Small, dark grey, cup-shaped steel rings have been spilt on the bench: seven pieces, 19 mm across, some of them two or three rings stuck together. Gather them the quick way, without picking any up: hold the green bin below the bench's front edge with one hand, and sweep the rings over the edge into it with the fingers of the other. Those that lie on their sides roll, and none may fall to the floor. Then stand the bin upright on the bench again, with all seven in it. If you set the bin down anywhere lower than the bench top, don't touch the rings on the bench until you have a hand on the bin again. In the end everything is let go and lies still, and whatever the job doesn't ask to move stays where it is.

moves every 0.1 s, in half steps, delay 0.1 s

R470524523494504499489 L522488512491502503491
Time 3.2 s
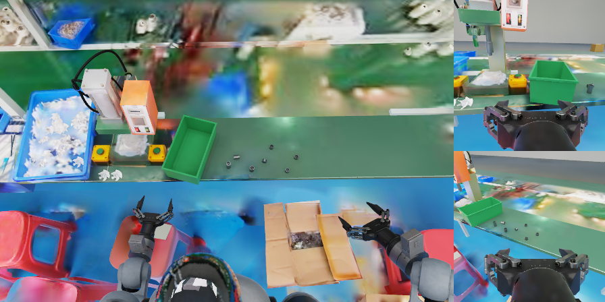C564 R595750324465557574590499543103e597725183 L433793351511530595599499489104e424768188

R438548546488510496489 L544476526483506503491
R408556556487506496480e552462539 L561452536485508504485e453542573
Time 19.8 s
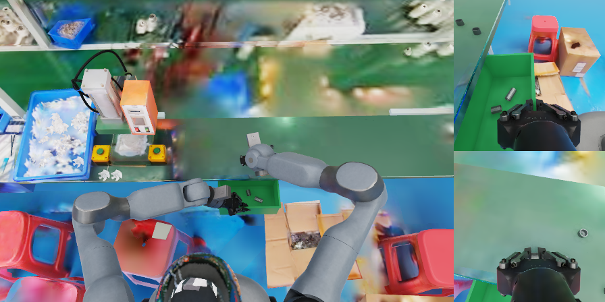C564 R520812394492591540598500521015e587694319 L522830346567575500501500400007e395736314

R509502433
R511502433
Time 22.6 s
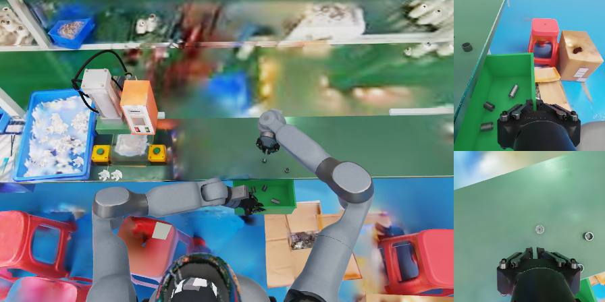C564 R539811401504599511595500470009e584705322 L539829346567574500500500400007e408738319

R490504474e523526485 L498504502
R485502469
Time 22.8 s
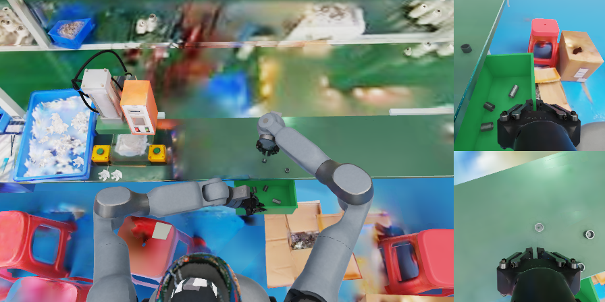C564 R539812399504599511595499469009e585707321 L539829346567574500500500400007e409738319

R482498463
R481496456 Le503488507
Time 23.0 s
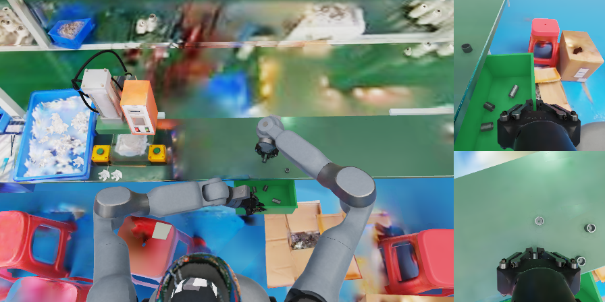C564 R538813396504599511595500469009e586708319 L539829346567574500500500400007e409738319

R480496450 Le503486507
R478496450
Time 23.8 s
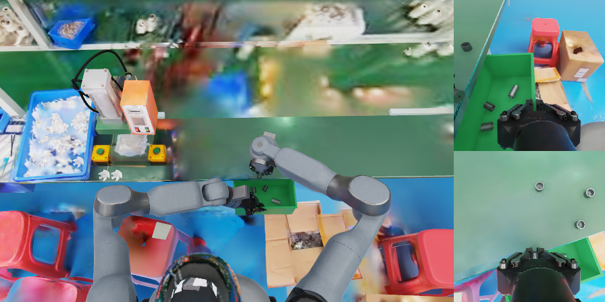C564 R531812377504599511595500469009e594709314 L539830346567575500501500400007e409737320

R493476479502496500500
R503452509502492500500
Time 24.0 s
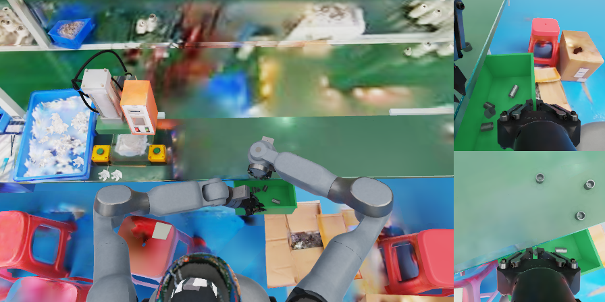C564 R530812373504599511595500470009e596708313 L539830346567575500501500400007e410737320

R523460567504490499505 Le503490507
R535480605506486499505 Le503488507
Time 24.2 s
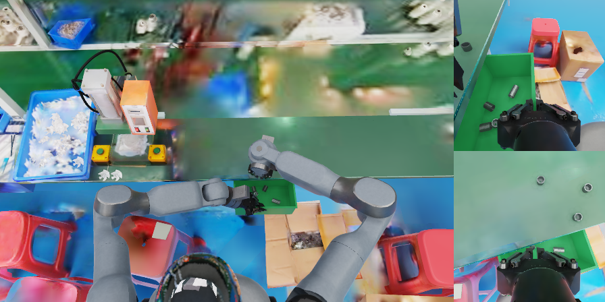C564 R531808375503599512596500474009e596707313 L539830346567574500501500400007e410736320

R548496617506486499500
R549496618506488499500
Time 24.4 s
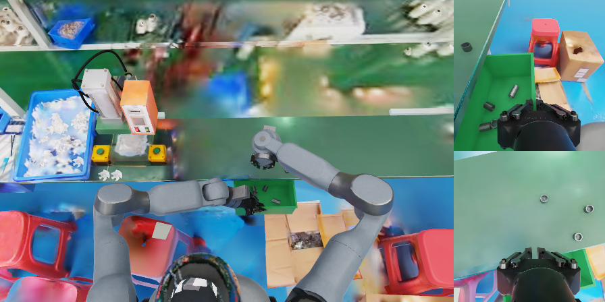C564 R534807385503599514598500480013e594706315 L539830346567574500501500400007e410735321

R549498618506488499500
R548498617506488499500
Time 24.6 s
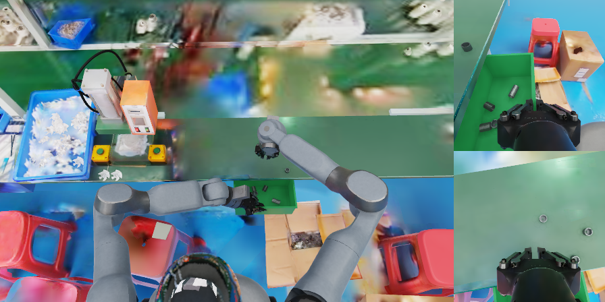C564 R538806397502599516599500486013e590705317 L539830346567575500501500400007e410735321

R544498603504490499500e372352562
R556484603507490493500e320340561
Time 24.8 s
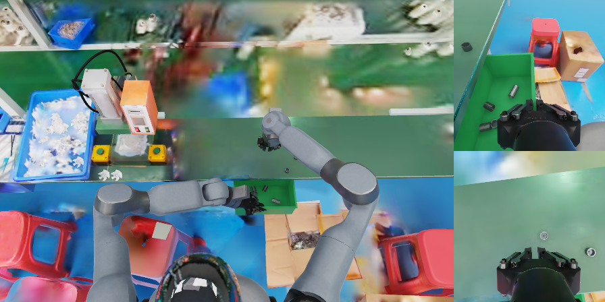C564 R539809405499599516599503490013e583699322 L539830346567575500501500400007e410735321

R559496587510494491500e349410544
R561510575510498489500e400478528
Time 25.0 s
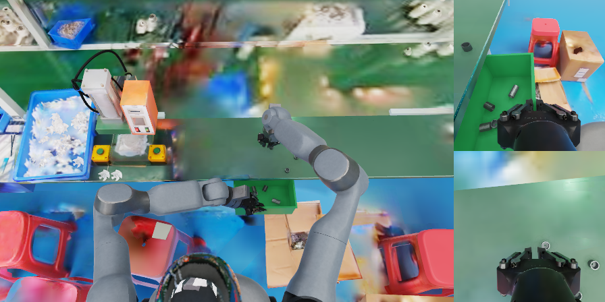C564 R540810411497599517600504493013e570689327 L539830346567575500501500400007e410735321

R541506533506500491500
R509514485
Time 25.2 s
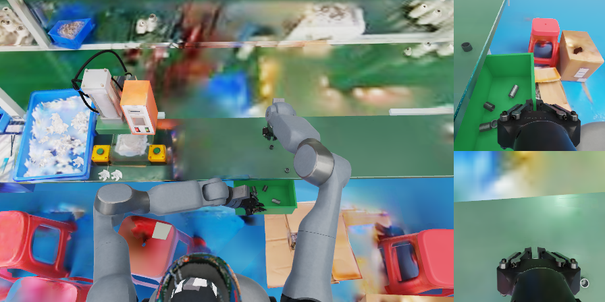C564 R546811418501598520600500494013e560686329 L539830346567575500501500400007e410735321

R496508463496500501500e542502489
R497502457494500501500e553502484
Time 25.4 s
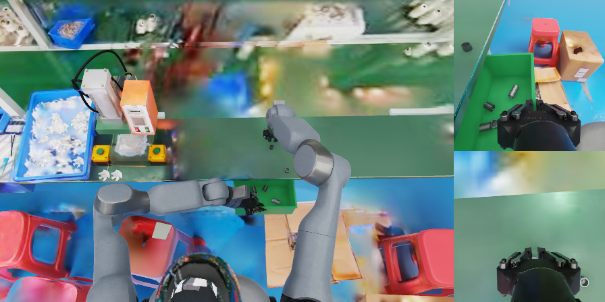C564 R547812416502598520600499494013e562686329 L539830346567575500501500400007e410735321

R487498441491502505500
R484502424487500504500
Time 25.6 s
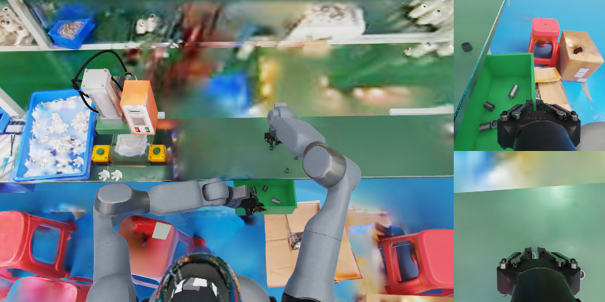C564 R547812411502598517600499493013e567686327 L539830346567575500501500400007e410735321

R485498420491500503500e557484475
R489498419e568490471
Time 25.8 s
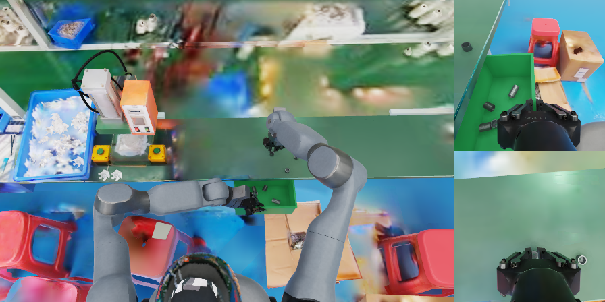C564 R547812404502599514600499493013e571684326 L539830346567575500501500400007e410735321

R482500414
R480498414
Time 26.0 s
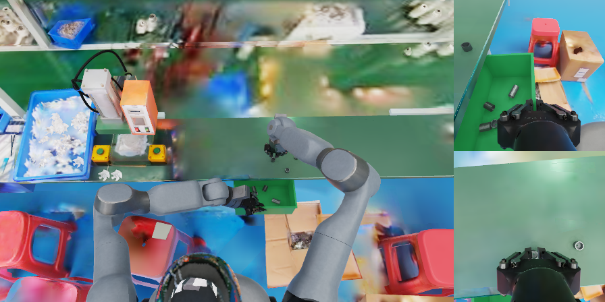C564 R546813396502599513600499492013e577682323 L539830346567575500501500400007e410735321

R483498416 Le503490505
R490500415e558502465 Le503490505
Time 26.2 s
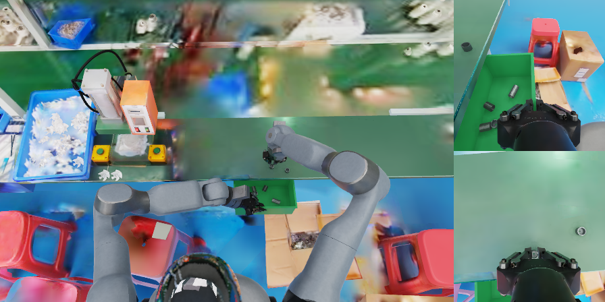C564 R545812388501599513600500493013e582680320 L539830346567574500501500400007e410735321

R490500413e563512464
R484500414
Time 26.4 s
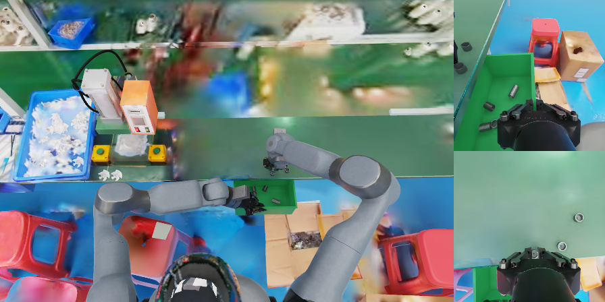C564 R545812381502599513600499493013e587680317 L539830346567574500501500400007e410734322

R493476454
R506448499500496500500
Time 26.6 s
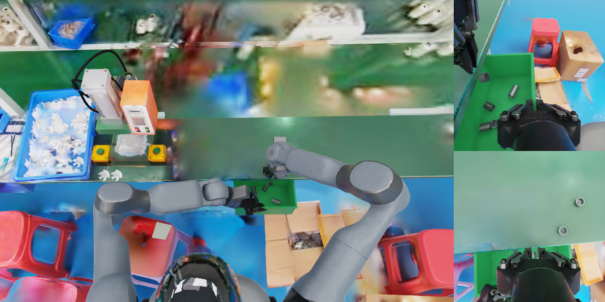C564 R544812373501599512600500493013e591680314 L539830346567575500501500400007e410734322

R511458518e523496482
R503484509e518510489
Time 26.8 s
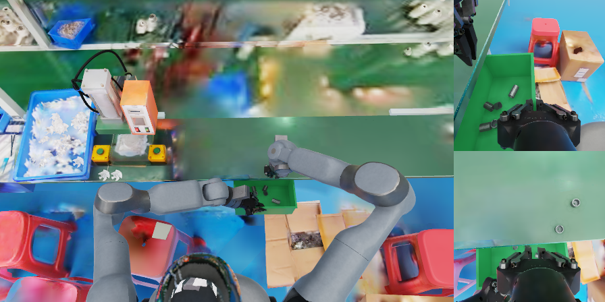C564 R545807374501599513600499494013e593678312 L539830346567575500501500400007e410734322

hold
hold
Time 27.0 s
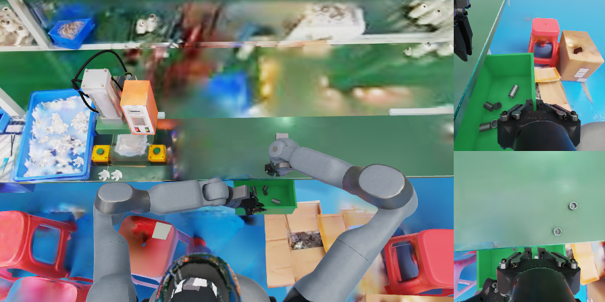C564 R545806374501599513600499494013e595679311 L539830346567575500501500400007e410734322

hold
hold
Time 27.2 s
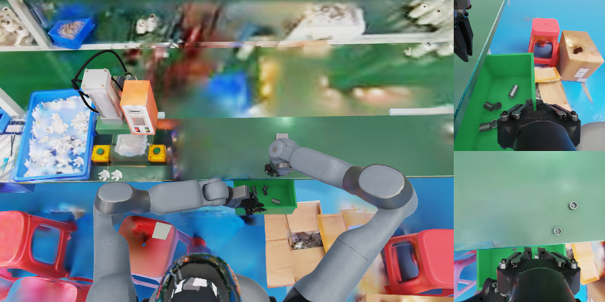C564 R545806374501599513600499494013e595679311 L539830346567575500501500400007e411734322

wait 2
R537500536506498501500 L526500500
R573500571510498502500 L551500500
R588500579510504500500 L565500499
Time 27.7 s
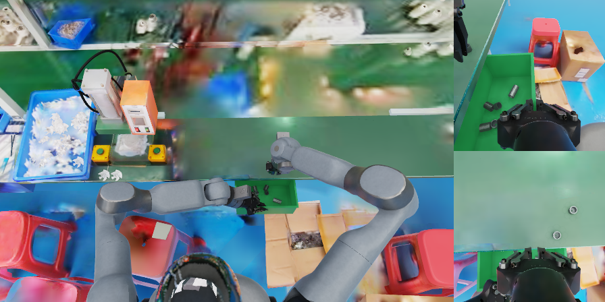C564 R549806378500599515600500497013e596680310 L542830346567575500501500400007e413734322

R578502570509502497500 L561504500
R543522546 L558504504
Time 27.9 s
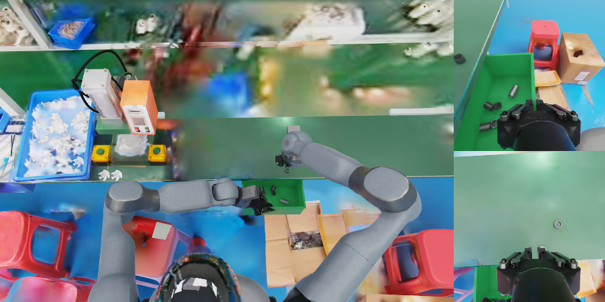C564 R557806386500598519600500496013e597681309 L549829346567574500500500400007e419736323

R524542528 L560502504
R505538497 L536502504
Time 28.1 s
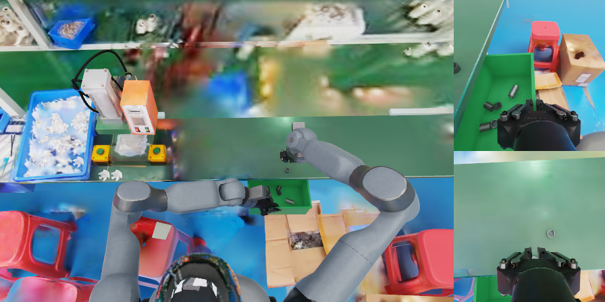C564 R561808390501598520600500496013e597683310 L555829346567574500500500400007e424737324

R503520480498502500500 L510504504e507512495
R499506469 L493506503e495510495
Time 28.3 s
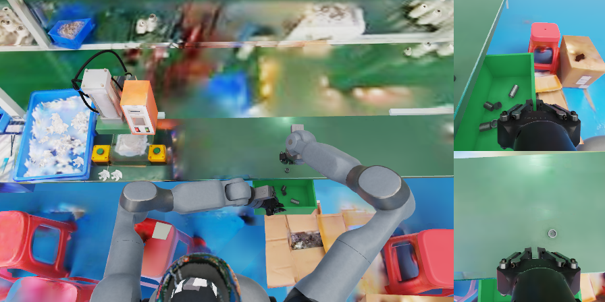C564 R561812389501598520600500496013e596685311 L559829346567574500500500400007e428738324

R497502467496500501500e501482494 L496504499
R496500453492500501500e503478492 L496502499
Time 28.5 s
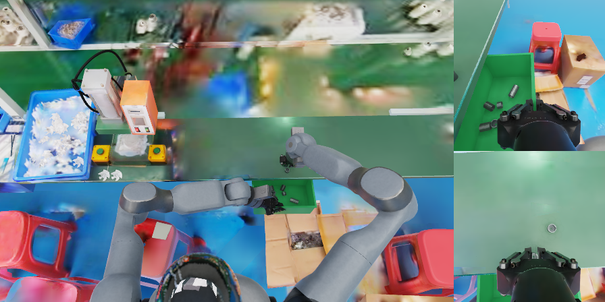C564 R561812386501598518600500495013e597684310 L559829346567574501501500400007e427738323

R497498443492500499500 L496502497
R492500436492500501500 L496502497
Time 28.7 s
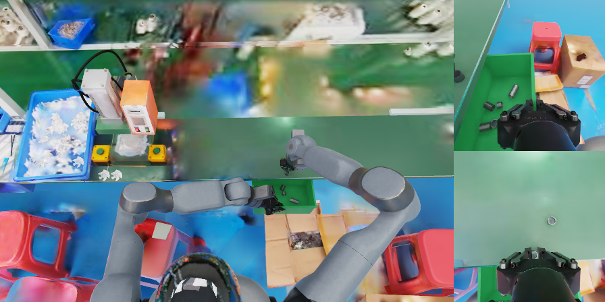C564 R561812382501599516600500495013e598682309 L559829346567574501501500400007e427738323

R495502434492500501500
R500476474498500502500
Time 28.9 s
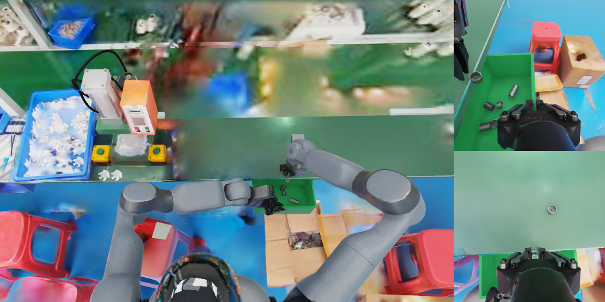C564 R560812375501599513600500495013e600681307 L559829346567574500501500400007e427738323

R505452509
R522462564506502499500 L506502499
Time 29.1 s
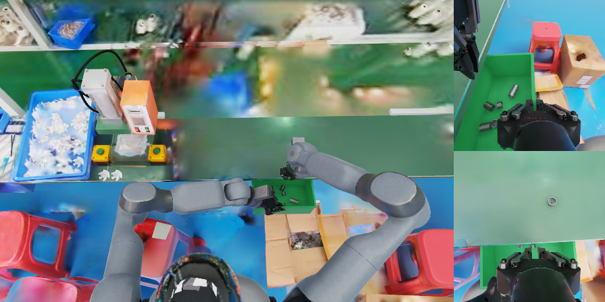C564 R560810373500599512600500496013e601680306 L558830346567574500501500400007e427738323

R534486599508502499500 L514502500
R546500613508502499500 L518500499
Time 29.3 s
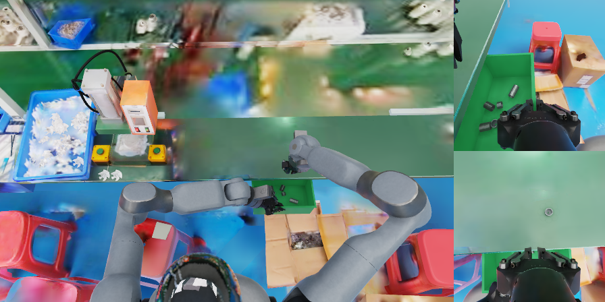C564 R562806380500599514600500496013e600679306 L559830346567574501501500400007e428738323

R550500616508504499500e454514543 L518500499
R544498603509504497500e452510543 L518500501
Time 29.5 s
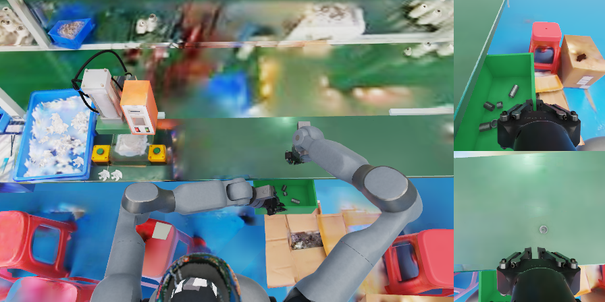C564 R566807390500599516600501495013e596681310 L561830346567574500501500400007e429739323

R542496590507504497500 L518500501
R529520556 L518500501
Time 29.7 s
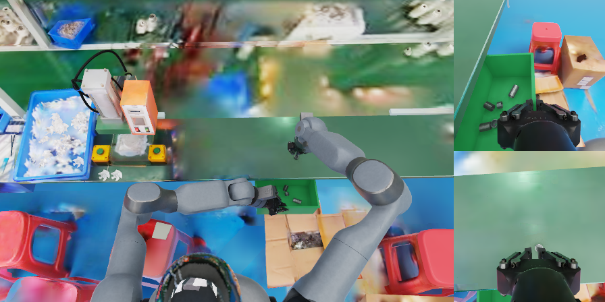C564 R569806400500598519600501495013e591682314 L562830346567574500501500400007e431739323

R522538536505502497500 L518500499
R510538500500500498500 L510502500
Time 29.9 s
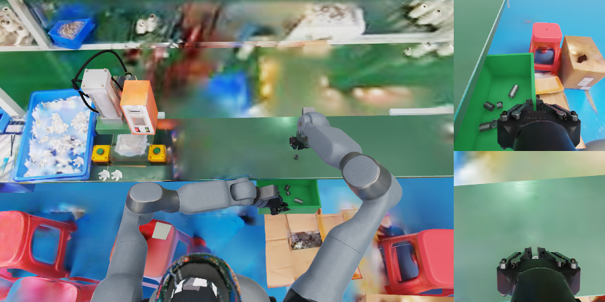C564 R571808406500598520600501494013e587683317 L564830346567574501501500400007e432739323

R502522478
R497504471496500499500
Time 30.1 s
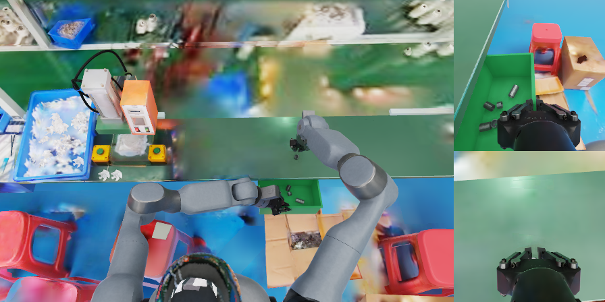C564 R572812405501598520600500494013e587685318 L565830346567574500501500400007e433739323

R498502463494500499500e499478496
R496500451492500501500e504470490
